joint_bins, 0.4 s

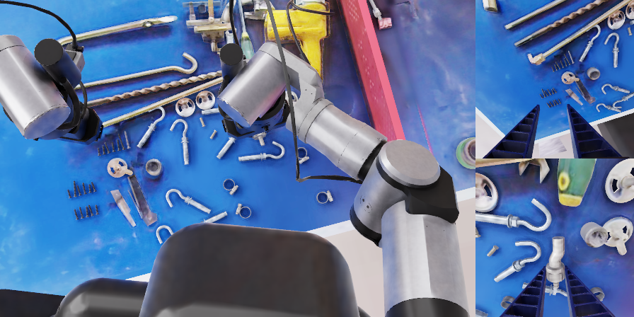R joints -64 -15 65 -59 -58 78 -57, 365 -35 20, 0 0 -100, 38 -92 0, 27. L joints -34 66 -30 -117 70 96 46, 300 275 170, 0 0 -100, -9 -100 0, 40. Camera 134 -13 1162, 15 1 -99, 8 -100 0

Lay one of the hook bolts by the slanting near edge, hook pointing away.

128 129 128 129 128 128 128 93 128 128 128 128 128 128 128 99
